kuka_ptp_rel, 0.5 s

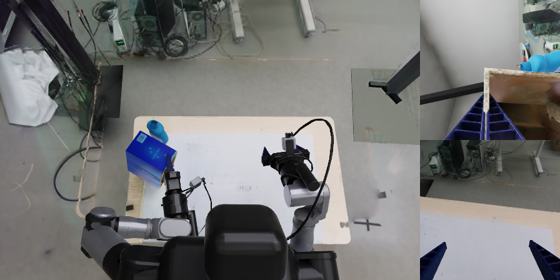R joints -10 -6 -6 -139 -14 87 -93, 434 -212 299, 79 14 -59, 16 -99 -1, 103. L joints -35 48 -88 -118 -59 101 81, 400 206 283, 99 14 -3, -5 18 -98, 4. Camera 57 31 1389, 35 1 -94, 1 -100 -1

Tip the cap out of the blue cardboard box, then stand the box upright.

L: PTP_REL {A1 5.79, A2 -6.47, A3 2.84, A4 10.90, A5 -10.60, A6 -2.52, A7 6.07}
L: GRIP(0.0)
